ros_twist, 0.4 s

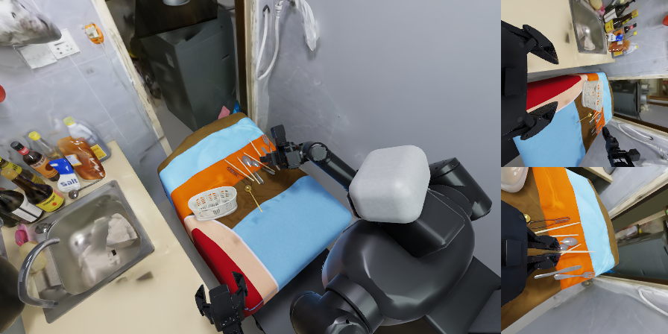R 585 -122 78, 65 -2 -76, -21 -96 -16, 5. L 263 338 179, 77 -21 -60, -27 -96 -1, 92. Camera 84 341 1032, 44 -34 -83, -61 -79 0

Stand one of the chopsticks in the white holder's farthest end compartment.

right_twist: {linear: {x: -0.002, y: 0.201, z: 0.138}, angular: {x: 0.96, y: 0.39, z: -0.41}}
right_gripper: {position: 0.000}
left_twist: {linear: {x: 0.000, y: 0.000, z: 0.000}, angular: {x: 0.00, y: 0.00, z: 0.00}}
left_gripper: {position: 0.092}
